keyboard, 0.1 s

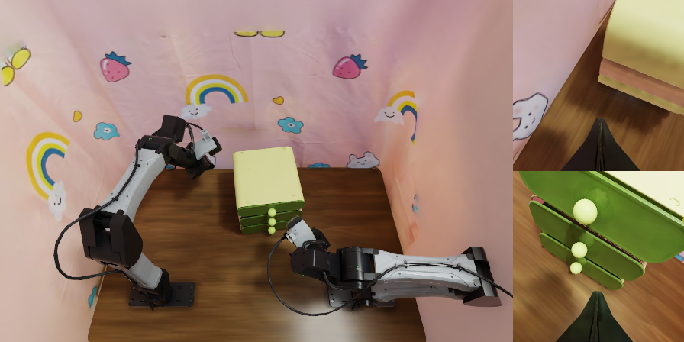R 96 787 271, -37 58 72, 77 -24 59, 0. L -165 769 495, 53 81 27, 49 -3 -87, 0. Camera 967, -2 85 52, 100 2 0

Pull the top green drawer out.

R> a9 s2 i1 e6 j2
